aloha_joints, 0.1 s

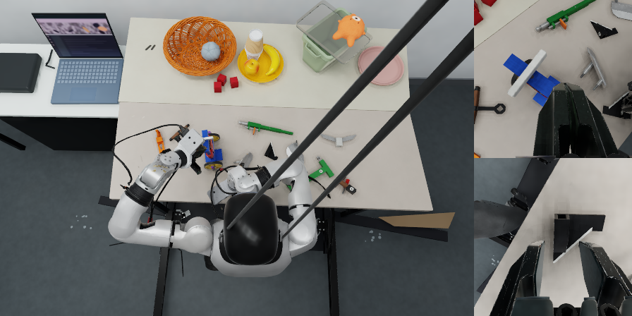R joints -90 -14 76 -24 12 84 67, 172 39 40, 0 0 -100, 86 51 0, 29. L joints -126 105 -95 -27 -99 52 -18, 269 139 192, 52 -53 -67, -72 -69 0, 0. Camera -37 39 1046, 31 0 -95, 1 -100 1
[-2.207, 1.827, -1.663, -0.472, -1.725, 0.915, -0.307, 0.00, -1.572, -0.239, 1.327, -0.413, 0.209, 1.462, 1.161, 0.36]

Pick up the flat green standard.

[-2.207, 1.827, -1.663, -0.472, -1.725, 0.915, -0.307, 0.00, -1.631, -0.255, 1.279, -0.436, 0.237, 1.488, 1.210, 0.37]
